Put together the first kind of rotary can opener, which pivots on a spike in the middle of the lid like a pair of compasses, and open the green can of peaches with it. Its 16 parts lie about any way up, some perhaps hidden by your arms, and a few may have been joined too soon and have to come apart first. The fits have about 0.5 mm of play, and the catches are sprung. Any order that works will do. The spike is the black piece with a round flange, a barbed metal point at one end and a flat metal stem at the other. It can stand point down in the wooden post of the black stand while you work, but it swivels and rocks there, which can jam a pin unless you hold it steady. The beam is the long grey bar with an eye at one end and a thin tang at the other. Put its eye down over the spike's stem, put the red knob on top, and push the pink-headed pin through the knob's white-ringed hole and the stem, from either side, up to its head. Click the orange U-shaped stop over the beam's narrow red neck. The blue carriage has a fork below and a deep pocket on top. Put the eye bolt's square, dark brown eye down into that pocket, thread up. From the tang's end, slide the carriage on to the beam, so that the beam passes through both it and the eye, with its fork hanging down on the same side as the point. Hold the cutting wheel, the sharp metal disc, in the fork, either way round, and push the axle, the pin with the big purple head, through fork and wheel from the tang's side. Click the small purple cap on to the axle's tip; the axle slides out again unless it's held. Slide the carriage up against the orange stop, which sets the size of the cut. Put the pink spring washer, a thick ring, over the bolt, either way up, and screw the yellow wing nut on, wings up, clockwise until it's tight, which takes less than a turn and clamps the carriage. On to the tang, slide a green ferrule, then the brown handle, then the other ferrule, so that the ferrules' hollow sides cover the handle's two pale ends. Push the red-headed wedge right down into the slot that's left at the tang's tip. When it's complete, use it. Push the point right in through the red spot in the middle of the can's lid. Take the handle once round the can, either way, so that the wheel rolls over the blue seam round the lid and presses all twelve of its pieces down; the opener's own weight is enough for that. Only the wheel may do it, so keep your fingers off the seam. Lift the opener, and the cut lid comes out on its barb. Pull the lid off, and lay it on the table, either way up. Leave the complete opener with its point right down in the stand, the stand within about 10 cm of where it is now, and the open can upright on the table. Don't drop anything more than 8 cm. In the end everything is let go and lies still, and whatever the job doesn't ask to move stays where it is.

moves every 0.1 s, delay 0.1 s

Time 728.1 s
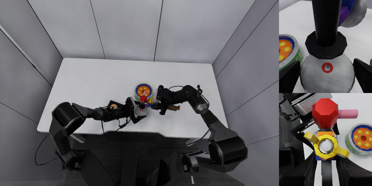C560 R520681336442580516531503595029 L515711338581549533536503407085

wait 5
L499509496498497499490
L497519492496495498490
L498529489496492499490
L499532489497492500490
L500526492499493500490
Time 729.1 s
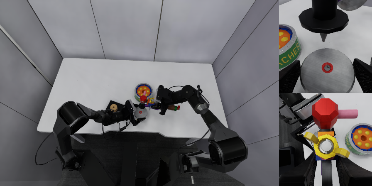C560 R520681336442580516531502595029 L514717336579549536542499409085

L502521495501494500490
L503517496502495500490
L504515497502496501490
L503512497
L502509497
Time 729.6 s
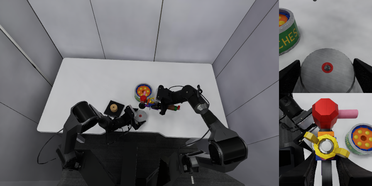C560 R520681336442580516531502595029 L514726335575550543550500413085

L503508497
L503507497
L503507497
L504507498
L504507498
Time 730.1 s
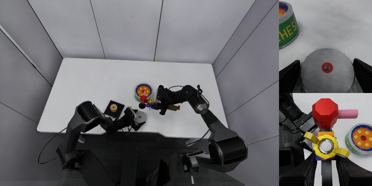C560 R520681336442580516531502595029 L513730335574551544551501414085

L504504499
L505500500
L505498500
L505498500
L505498500
L504498500
L504498500
L504498499
L504498499
L504498499
L503498499
L503499499
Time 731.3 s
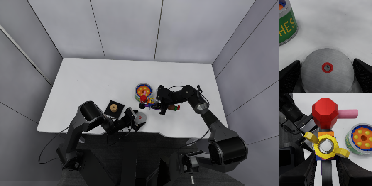C560 R520681336442580516530502595029 L513732334574551544550501414085

L503499499
L503498499
L503498499
L503498499
L503498499
L503498499
L503498499
L503499499
L502499500
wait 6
L500500500500500500515
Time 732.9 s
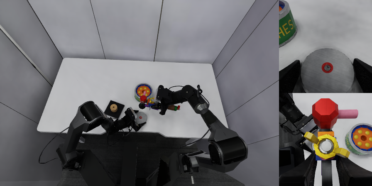C560 R520681336442580516530502595029 L514731334575550544550501413085

L500500500500500500515
L500500500500500500513
hold
hold
hold
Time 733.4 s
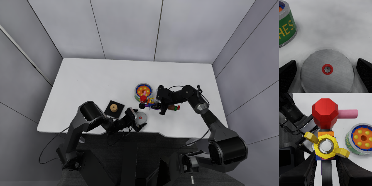C560 R520681336442580516530502595029 L514731334575550544550501413099

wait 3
L492496495
L484492490
L476487486
L473483486500499501500
L466476487499497503500
L459470489499494506500
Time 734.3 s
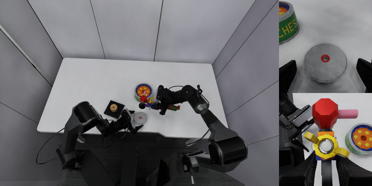C560 R520681336442580516530502595029 L508727330575550544550501413099

L450468490498491508500
L445469491497489509500
L441472494496487507500
L440474495495486505500
L439476498495483503461
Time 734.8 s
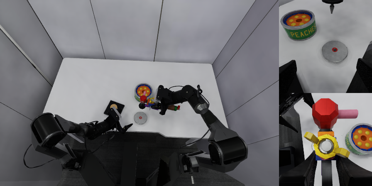C560 R520681336442580516530502595029 L489710327566554552559505419099

L438478499495481501461
R489501500500501498490 L433480503493476500475
R477501501500503495490 L429481505492472498494
R461504503500507493490 L428486509488469498500
R451505507502511493490 L429490510485467498500
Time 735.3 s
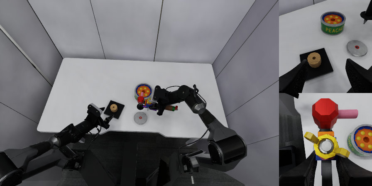C560 R516682335445582515531503595029 L464698332548556567580502441061

R446509510503515495490 L438493512483470498500
R445510512504517497490 L447494513483473497500
R445512514505518500490 L460496511485480497500
R445512515506518503490 L469498509487484497500
R445512515507517506490 L483501504491491498500
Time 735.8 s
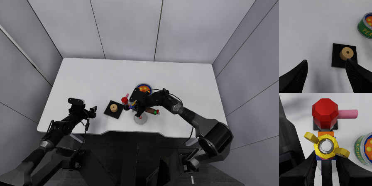C560 R494689336457588522547501588029 L441693340522568570597492477061

R445512515507516508490 L492503500494496499500
R452508515507514509490 L497504498496498499500
R458504515507511510490 L499504498497499499500
R472500513507506509490 L499503499497499499500
R481498512508503508490 L500503499497499499500
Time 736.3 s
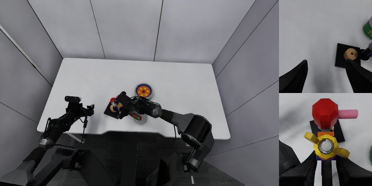C560 R477700339460587530564503577029 L438693341519571568598491482061

R488492511508500506490 L500503499497499499500
R491490511508499506490 L500504499
R492490511508499505490 L499504499
R491490510508498505490 L499504499
R491490510507498505490 L499503499
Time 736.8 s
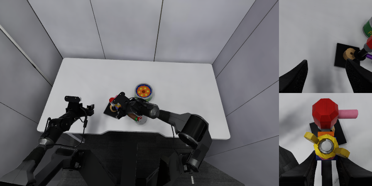C560 R475701339460586532566503575029 L438693341519571568598490483061

R492490510507498505490 L499503499
R492490510507499505490 L499503499
R492489511507499505490 L500503499
R492489510507499505490 L500503499
R492489510507499505490 L500503499
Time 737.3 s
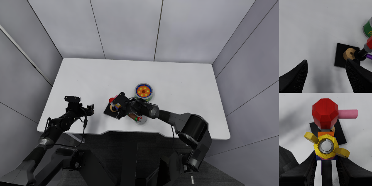C560 R475701339460586532566503575029 L438693341519571568598490483061

R492489510507499505490 L499504499
R492489510507499505490 L499503499
R492489510507499505490 L499503499
R492489510507499505490 L500504499
R492489510507499505490 L500503499
R492489510508498505490 L500503499
R492489510508498505490 L500503499
R492489510508498505490 L500503499
R492489510507499505490 L499503499
R492489510507499505490 L499503499
R492490510507499505490 L499503499
R492490509507499505490 L500503499
R492490509506499505490 L500503499
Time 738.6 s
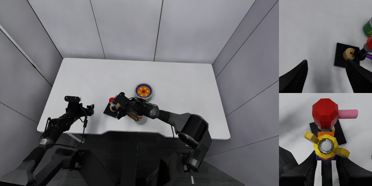C560 R475701339460586533566502575029 L438693341519571568598490483061

R493490509506499505490 L500503499
R493490509506499505490 L499503499
R493484509505499505490 L499503499
R493478508505500505490 L499503499
R493482508505500505490 L500503499
R493486508505500505490 L500503499
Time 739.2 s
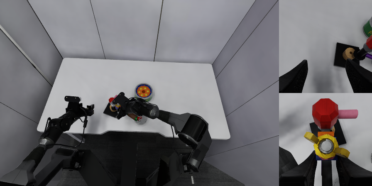C560 R475701339460585533565502576029 L438693341519571568598490483061

R493489508505500505490 L500503499
R493488508505500505490 L500503499
R493488508505499505490 L499503499
R493488508505499505490 L499503499
R493488508505500505490 L500503499
R493488508505500505490 L500502499
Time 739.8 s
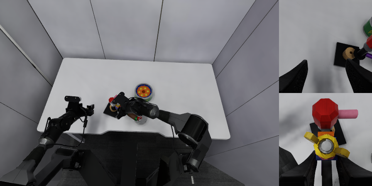C560 R474701339460585533565502576029 L438693341519571567598490483061

R493488508505500505490 L500502499
R493488508505500505490 L499502499
R493488508505500505490 L499502499
R493488508505500505490 L500502499
R493488508505499505490 L500502499
R493488508505499505490 L500502499
R493488508505499505490 L499502499
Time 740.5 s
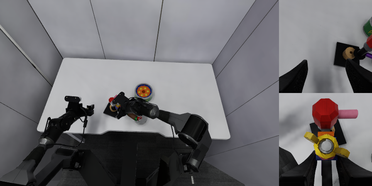C560 R474701339460585533566502575029 L438693341519571567598490483061

R493488508505500505490 L499502499
R493488508505500504490 L500502499
R493488508505500505490 L500502499
R493488508505499505490 L500502499
R493488508506499504490 L499502499
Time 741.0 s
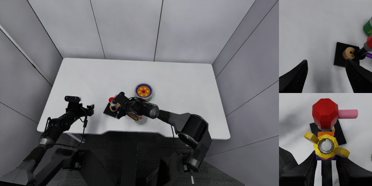C560 R474701339460585533566502575029 L438693341519571567598490483061

R493488508506499504490 L499502499
R493488508505500505490 L499502499
R493488508505500505490 L500502499
R493488508505499505490 L500502499
R493488508505499505490 L500502499
R493488508505500505490 L500502499
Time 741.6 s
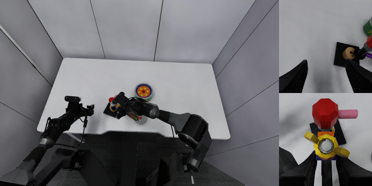C560 R474701339460585533565502576029 L438693341519571567598490483061

R493488508505500505490 L500502499
R493488508505500505490 L499502499
R493488508505500505490 L499502499
R493488508505500505490 L499502499
R493488508505500505490 L500502499
R493488508505499505490 L500502499
R493488508505499505490 L500502499
R494489508505500504490 L500502499
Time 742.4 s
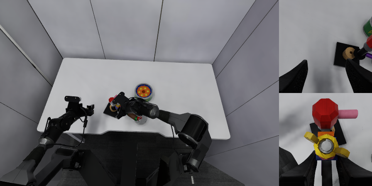C560 R474701339460585533566502576029 L438693341519571567598490483061

R494488508505500504490 L500502499
R493488507505500505490 L499502499
R493489507505499504490 L499502499
R493489507505499504490 L500502499
R494488508505499504490 L500502499
R493488507505499505490 L500502499
R493489507505499504490 L500502499
R494489508505500504490 L499502499
R494489507505500505490 L499502499
R493488507505499505490 L499502499
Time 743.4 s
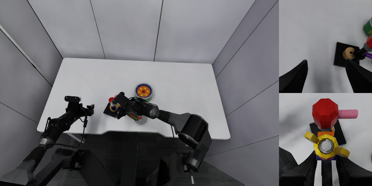C560 R474701339460585533566502575029 L438693341519571567598490483061

R493489508505499504490 L500502499
R494489507505499504490 L500502499
R494488507505500504490
R494489507505500504490
R494489507505499504490
R494489508504499505490
R494488508505499505490
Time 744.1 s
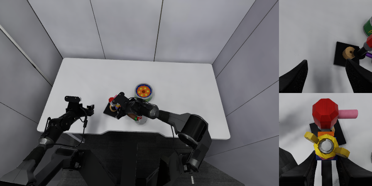C560 R474701339460585533566502575029 L438694340519572567598490483061

R494489508505500504490
R494489508504500504490
R494489507504500505490
R494488507505499504490
R494489507505499504490
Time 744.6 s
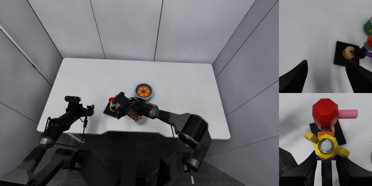C560 R474701339460585533566502575029 L438694340519572566598489484061

R494489507504500505490
R494489507504500504490
R494489508505499504490
R494489507504499504490
R494489507505499504490
R494489507504500505490
R494488508504500505490
R494489507504500505490
R494489508505500504490
R494489508505500504490
R494488507504500505490
R494489507504499505490
R494489507505499504490
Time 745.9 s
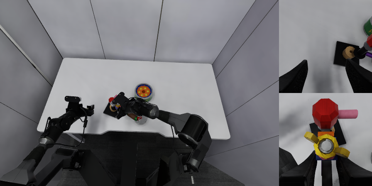C560 R474701339460585533566502575029 L438694340519572566598489484061

R494489508505500504490
R494489507504500505490
R494489507504500505490
R494489507505499504490
R494489508505499504490
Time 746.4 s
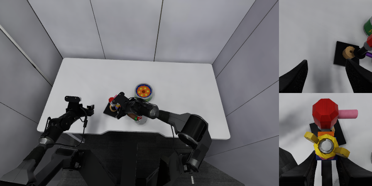C560 R474701339460585533566502575029 L438694340519572566598489484061

R494489507504500505490
R494489507504500505490
R494488507504500504490
R494489507504500504490
R494489507504500505490
R494489507505499504490
R494489507505499504490
R494489507504500505490
R494489507504500505490
R494489507504500504490
R494489507504500504490
R494489507504500505490
R494489507505499504490
R494489507505499504490
R494489507504500505490
R494489507504500505490
R494489507504500504490
R494489508504500504490
R494489507504500505490
R494489507505499504490
R495485506504500504490
R497482504504500505490
R496481506505500505490
R495480507506499505490
R493481509506500505490
R491482512507500506490
R490482513507500506490
R490481512507499506490
R490481512507499506490
R490481511507499506490
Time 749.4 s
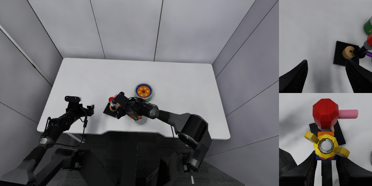C560 R474701340460585534566501575029 L438694340519572566598489484061

R490481511506500507490
R491481511506500507490
R491481511506499506490
R491482511506500506490
R491482511506500507490
R491482511506500507490
R491482511506499506490
R491482511506500506490
R491481511506500506490
R491482511506500507490
R491482511506500506490
R491482510506500506490
R491482510506500506490
R491482511506499506490
R491481510506499506490
R492479510506499506490
R493477509506500506490
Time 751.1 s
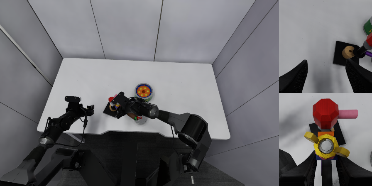C560 R474701340460585534566501575029 L438694340519572566598489484061

R494475509506500506490
R495473508506500507490
R495473508506499506490
R495475508506499506490
R496480506505500505490
R497485505504500504490
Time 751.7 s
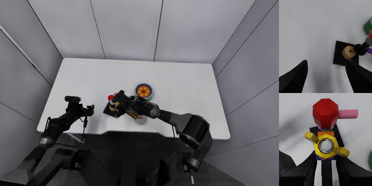C560 R473697341457583536566501575029 L438694340519572566598489484061

R497486504504500503490
R497486504504499503490
R497486504504499503490
R497486504504499503490
R497486504503499503490
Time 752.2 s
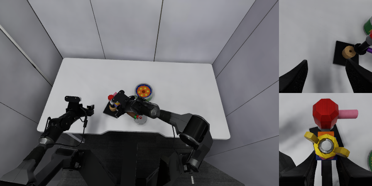C560 R473697341457583537566501575029 L438694340519572566598489484061

R497486504503499503490
R497486504503499503490
R497487504503500503490
R498488504503500503490
R498488503503500503490
R498488503503500503490
R498488503503500503490
R498488503503500503490
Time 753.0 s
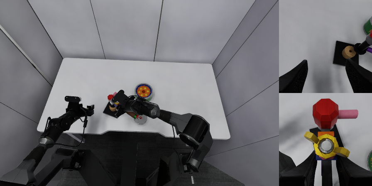C560 R473697341457583537566501575029 L438694340519572566598489484061

R497489504503500503490
R496491505504499503490
R496492505504499502490
R495494505504499502490
R495496505503500502490
R494496506503500502490
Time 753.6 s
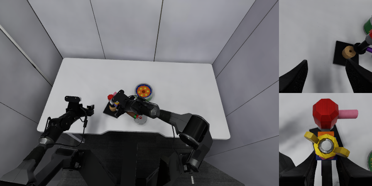C560 R473697342457582537566501575029 L438694340519572566598489484061

R494495506504500502490
R493494506504499502490
R494492506504499503490
R494491504504499503490
R495490504503499503490
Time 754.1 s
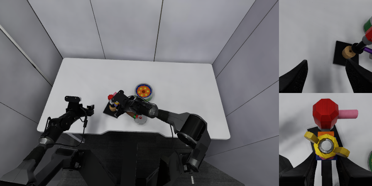C560 R473699343458583537567500574029 L438694340519572566598489484061

R495490504503499503490
R496491503503499502490
R495491503503499502490
R496491503503499503490
R496491503503499502490
R496491503503499502490
R496491503503499503490
R496491503503499502490
R496491503503499502490
R496491503503499502490
R496491503503499502490
R496491503503499502490
R497491503503499502490
R497491503503499502490
R497491503503499502490
R496491503503499502490
R495491503503499502490
R494491504503499502490
R494492504503499502490
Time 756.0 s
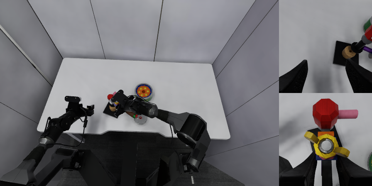C560 R472698343458582538567500575029 L438694340519572566598489484061

R493494504502499502490
R495495503
R496495503
R496494502
R496493502
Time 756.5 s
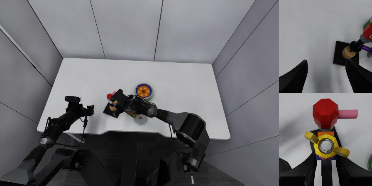C560 R471698344457582538566500575029 L438694340519572566598489484061

R497493502
R497494501
R497494501
R497494501
R498494502
R498494502
R497494501
R497494501
R497494501
R498496502
R498498501
R498500501
R498502501
R499503500
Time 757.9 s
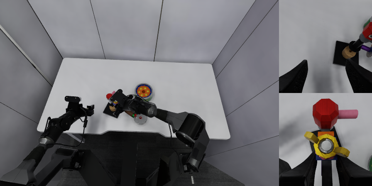C560 R471698344457581538566500575029 L438694340519572566598489484061

R499505500
R499505500
R499505500
R500504500
R500504500
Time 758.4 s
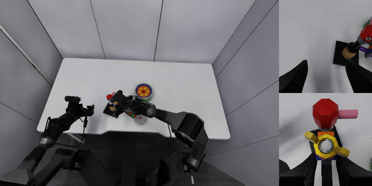C560 R470701344457582538566500575029 L438694340519572566598489484061

R500502500
hold
hold
R499498501
hold
